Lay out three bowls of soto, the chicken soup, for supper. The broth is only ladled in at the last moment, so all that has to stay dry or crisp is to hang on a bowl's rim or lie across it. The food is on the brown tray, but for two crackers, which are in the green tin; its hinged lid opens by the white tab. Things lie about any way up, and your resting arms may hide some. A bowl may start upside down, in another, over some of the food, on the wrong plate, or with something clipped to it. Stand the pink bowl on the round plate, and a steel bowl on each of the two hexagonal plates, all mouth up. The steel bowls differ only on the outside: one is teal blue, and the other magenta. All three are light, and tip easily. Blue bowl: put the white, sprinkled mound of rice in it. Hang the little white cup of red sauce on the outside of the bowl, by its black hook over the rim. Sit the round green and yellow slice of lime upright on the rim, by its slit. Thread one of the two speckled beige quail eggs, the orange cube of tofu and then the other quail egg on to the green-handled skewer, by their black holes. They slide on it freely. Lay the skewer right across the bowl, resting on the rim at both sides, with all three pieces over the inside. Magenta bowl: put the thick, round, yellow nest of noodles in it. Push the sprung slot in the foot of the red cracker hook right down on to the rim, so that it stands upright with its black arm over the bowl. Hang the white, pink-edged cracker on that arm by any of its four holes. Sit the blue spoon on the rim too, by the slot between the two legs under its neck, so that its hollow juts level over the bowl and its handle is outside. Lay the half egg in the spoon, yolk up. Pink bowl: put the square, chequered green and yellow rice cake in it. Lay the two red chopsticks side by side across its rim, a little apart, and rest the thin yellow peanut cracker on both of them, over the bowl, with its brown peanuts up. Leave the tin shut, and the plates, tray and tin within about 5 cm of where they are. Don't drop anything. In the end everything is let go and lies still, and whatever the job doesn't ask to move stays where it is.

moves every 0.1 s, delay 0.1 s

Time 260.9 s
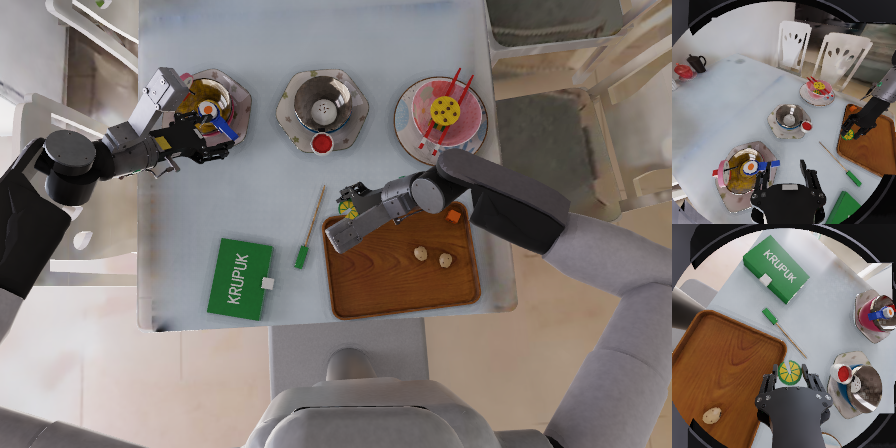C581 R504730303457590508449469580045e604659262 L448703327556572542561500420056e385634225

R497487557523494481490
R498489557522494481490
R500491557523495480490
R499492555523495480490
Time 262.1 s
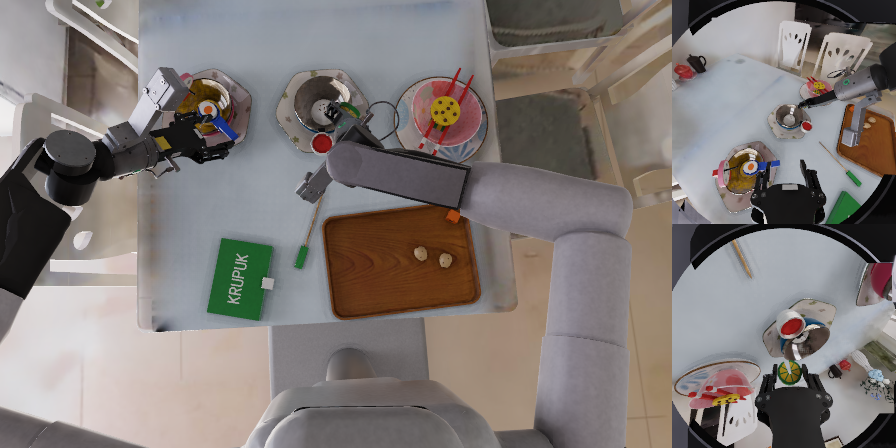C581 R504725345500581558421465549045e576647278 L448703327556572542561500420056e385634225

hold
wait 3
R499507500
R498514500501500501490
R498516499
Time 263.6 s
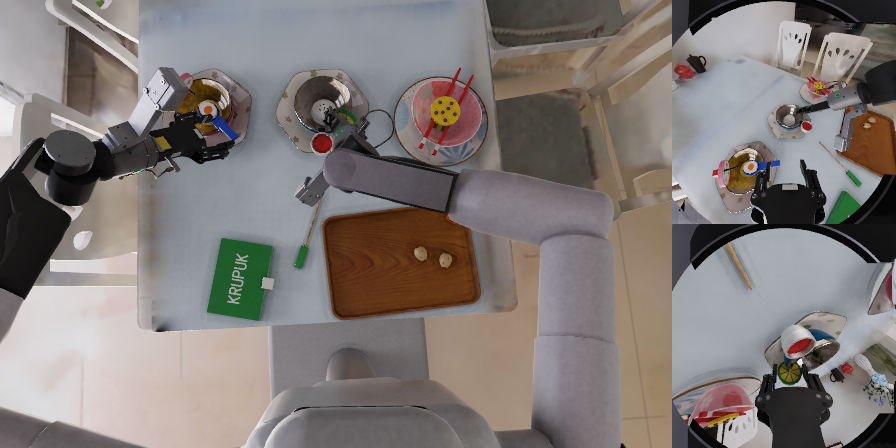C581 R503735345499581559421464549045e573652278 L448703327556572542561500420056e385634225

R500502500
R500501500500500500514
R500501500501500500510
R500501499500500500508
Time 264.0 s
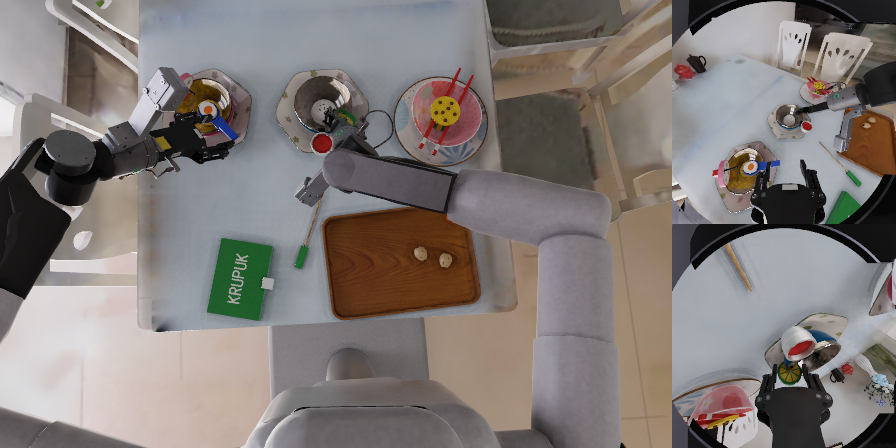C581 R503735346499581559421463549053e573653277 L448703327556572542561500420056e385634225

hold
hold
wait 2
R500492496
R500483492
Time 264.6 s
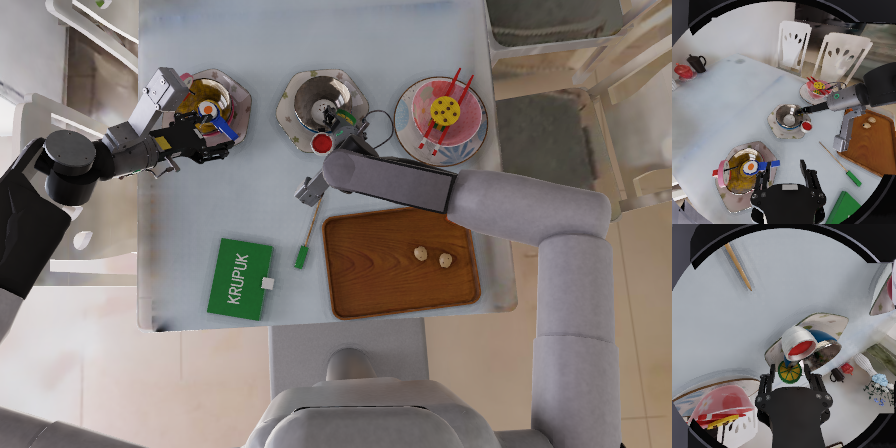C581 R503735344499581558420464549054e573652278 L448703327556572542561500420056e385634225

R500473491
R500467490
R499461487
R499456485
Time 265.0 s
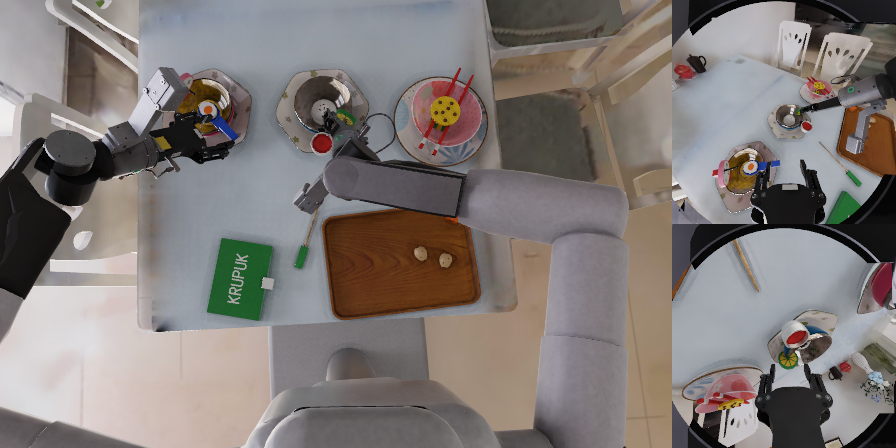C581 R503724339500582558421465549054e578647277 L448703327556572542561500420056e385634224

R510462489498506509500 L506505489497496501500
R522471495494513516500 L512510479495493503500
R532479500491518519500e544497485 L523515464492491505488
R532484501490518521500e544501481 L529519455490488506487
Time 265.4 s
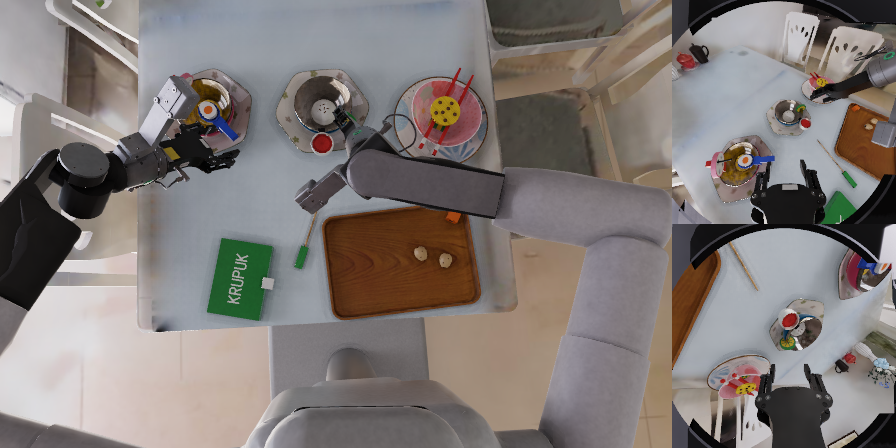C581 R509712334492586550437457564054e589643274 L451708320547577543569498428052e384634223

R534484503491518521500 L534523449489489507481
R535486502491519521500 L534525448489489507487
R535489500490519520500 L533527450490489507493e505513517
R535491501490519520500 L533530450490489507500e509518525
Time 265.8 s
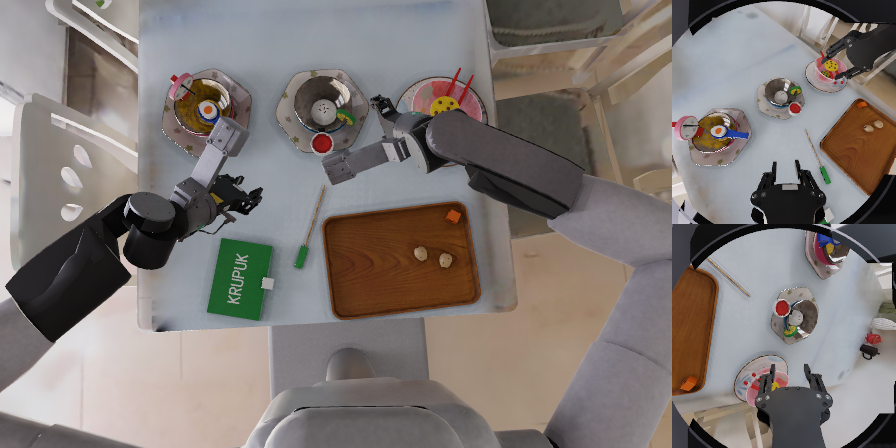C581 R522707334477588541470453583054e605646265 L462717300529587539583497445033e385637226

R535492502490519521500 L533534450489489506500
R536494501489519521500 L534535452489489505500
R536496501489519520500 L530535455490490505500
R536497502490519519500 L528534456490491506500
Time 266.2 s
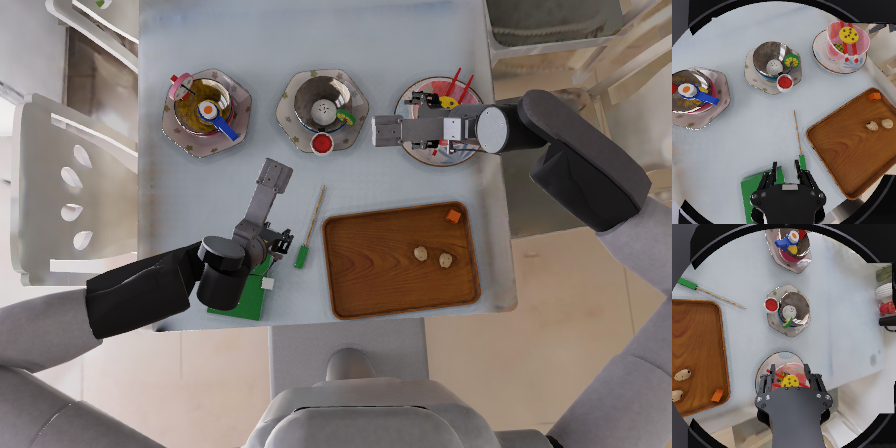C581 R534703333460585535506464593054e617650253 L474731283515594530592498462033e392644238

R536499501490519519500 L521526467492494504500
R536500501490519520500 L516518477495496502500
R536501501490518519500 L506510489498497502500
R536502501490518518500e513506473 L504504495
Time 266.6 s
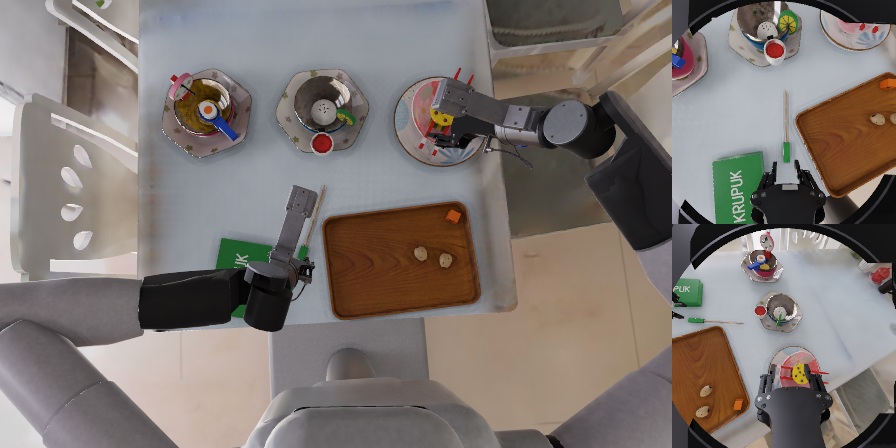C581 R546702333445575535538485591054e624653242 L480738272509597524595499469033e399651247

R528502501492514513500e508505480
R521504500494509509500
R511502500497504504500 Le501493503
R507501501 Le501493503
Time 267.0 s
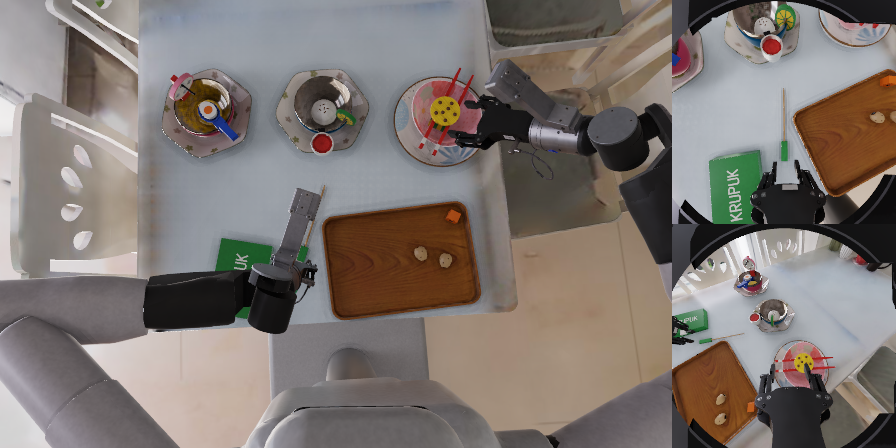C581 R554702333439570537551500586054e627654236 L480739272508597523595499469033e400651248

R502500501
hold
hold
L500511502
L501521505
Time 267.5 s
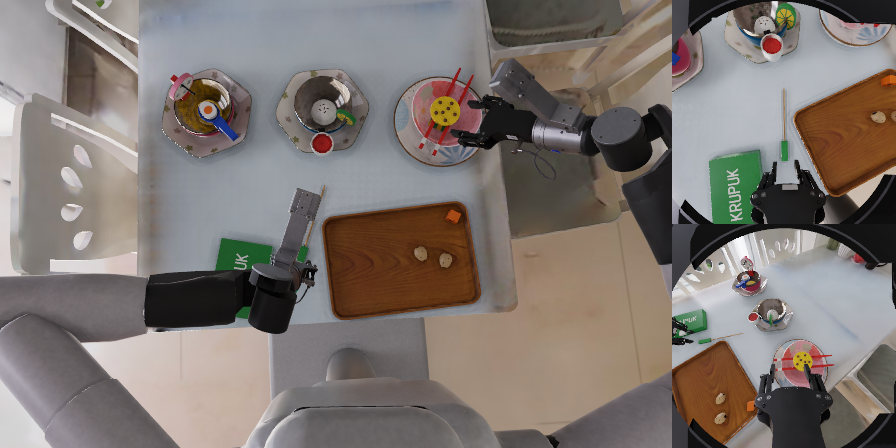C581 R554702333439570537551500586054e627654235 L480740273508597524595499469033e401651249

L500524503
L501522503499499500500
L501516502
L500511501
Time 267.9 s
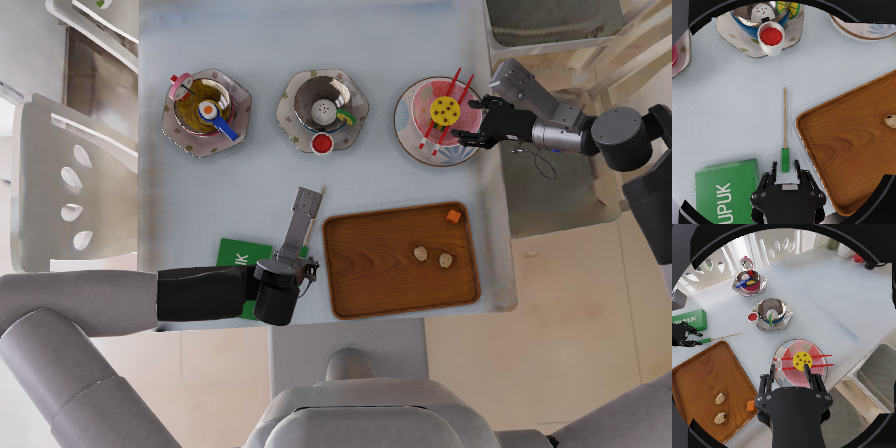C581 R554702333439570537552500586054e627654235 L481748275508597524595499470033e403653250

L500508500
L500508500e504498505
L501506500500500500486e504497505
L500503502500500500486
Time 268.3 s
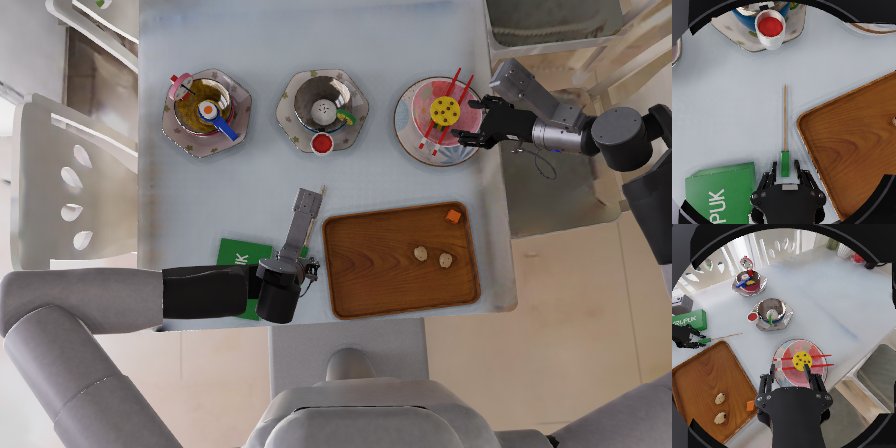C581 R554702333439570537552500586054e627654235 L481751275508597523595499470028e404654251

L500501501500500500472
L499500501500500500479
L500500500500500500487
L500500500500500500487
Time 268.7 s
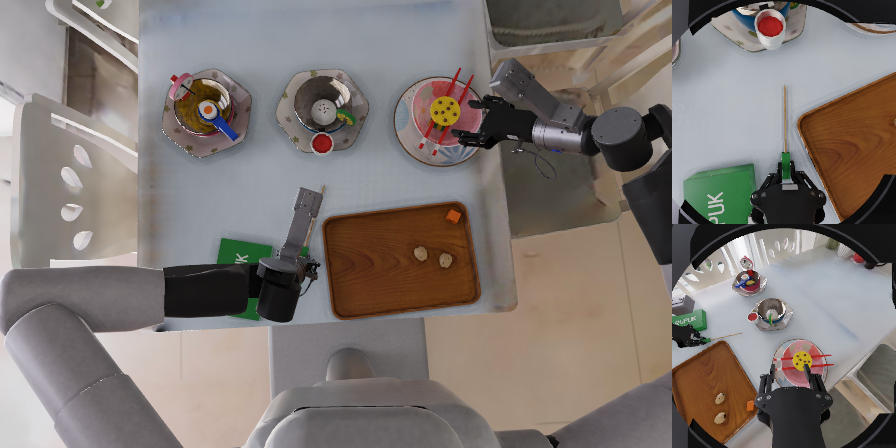C581 R554702333439570537552500586054e627654235 L481751275509597523595499470015e404653252

L500500500500500500487
hold
L499487500
L499474501500501500490
L496462516501510499490
L491457528502518499490
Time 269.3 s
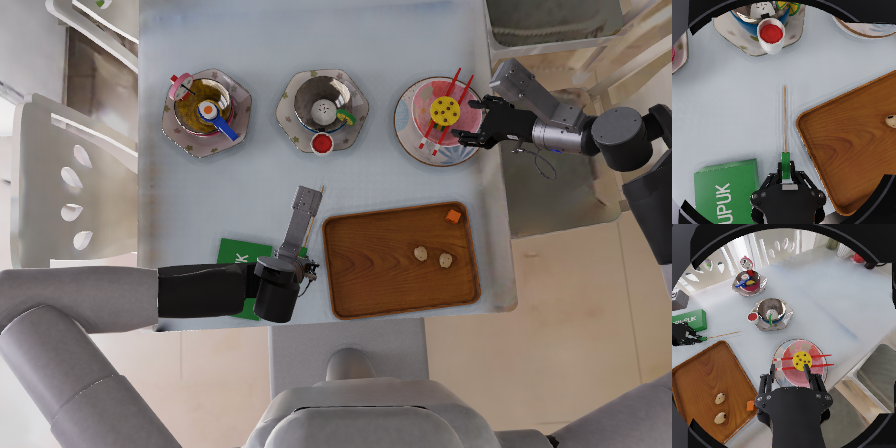C581 R554702333439570537552500586054e627654235 L481743275510597521593498463015e401648250

L485451540503522499490
L484448544503525499490
L480448550504525499490e485479481
L480451549504526499490e490484486
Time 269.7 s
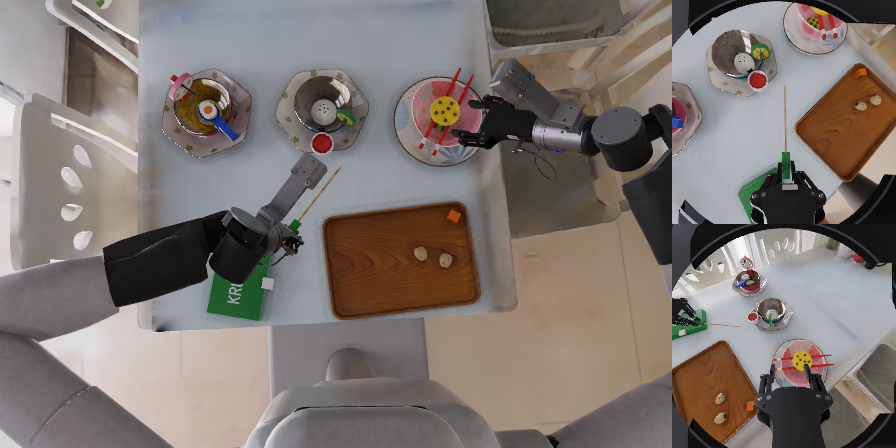C581 R554702333439570537552500586054e627654235 L475724291520597517572497431015e395636245

L480457546503525499490
L479459546502527499490
L480465540501524500490e508462506
L480470534501522501490e511463507
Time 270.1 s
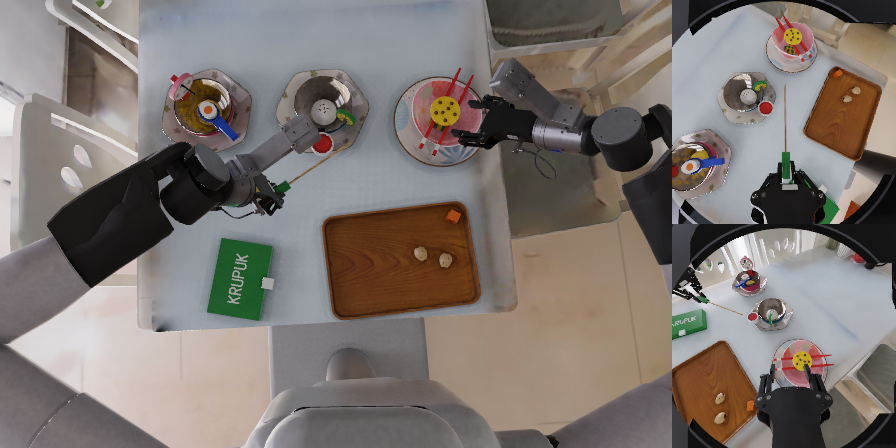C581 R554702333439570537552500586054e627654235 L471712305528595513549497413015e394630243

L483479522501513502490e508474504
L489490511501503502490
L497499502
hold
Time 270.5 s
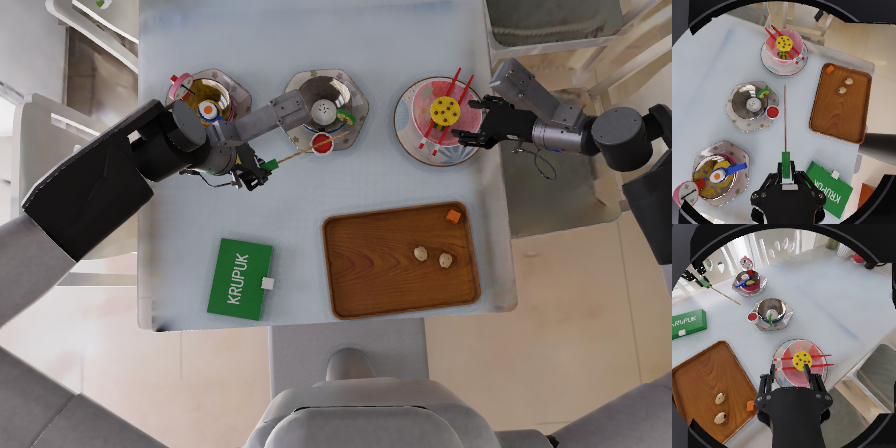C581 R554702333439570537552500586054e627654235 L466706311528595511539499408015e396623244

hold
hold
R500503493502494499500
R500506485504487497500
R501510476506480494492
